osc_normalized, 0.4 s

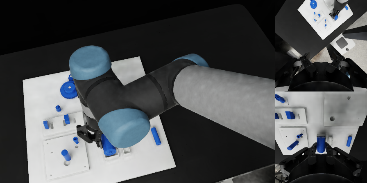R 419 -2 60, -16 1 -99, -5 -100 0, 31. L 326 249 324, 1 1 -100, -69 -73 -2, 85. Camera 149 6 757, 48 -16 -86, -30 -95 1

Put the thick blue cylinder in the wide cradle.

[-0.019, 0.001, -0.042, -0.007, -0.184, 0.001, 1.00, 0.000, 0.000, 0.000, 0.000, 0.000, 0.000, -1.00]
